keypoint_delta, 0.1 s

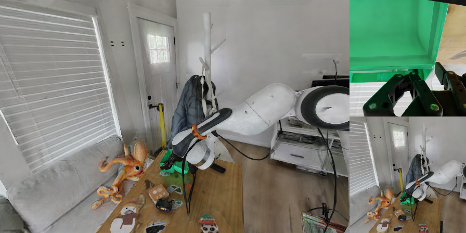R -89 531 653, -66 71 25, -36 -1 -93, 36. Camera 578, -2 36 93, 100 6 0

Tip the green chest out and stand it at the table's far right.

R503495500501499505498500496
